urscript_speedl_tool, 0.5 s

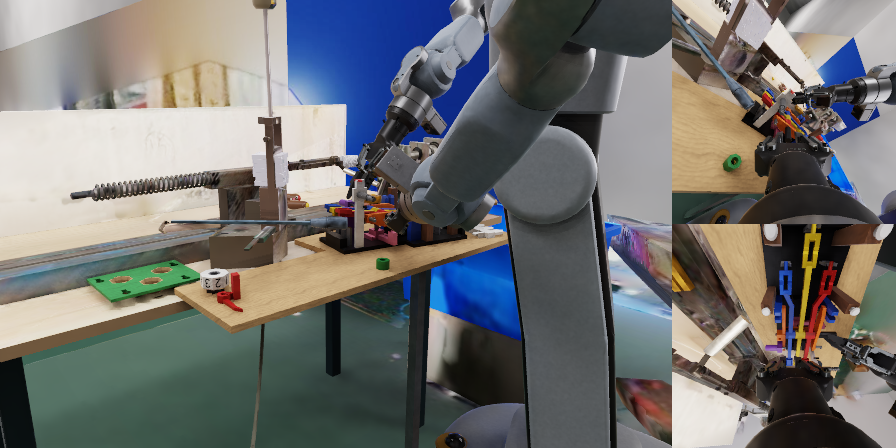R 33 197 1013, -54 79 -30, 48 -1 -88, 19. L 109 225 951, -12 35 93, 62 -70 35, 28. Camera 307, 0 25 97, 100 0 0

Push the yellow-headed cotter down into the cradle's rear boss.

speedl(in_tool([0.000, -0.004, -0.001, 0.01, 0.00, 0.00]), a=5) # right
rq_move(209) # right
speedl(in_tool([-0.001, -0.001, -0.040, 0.00, 0.00, 0.00]), a=5) # left
rq_move(185) # left
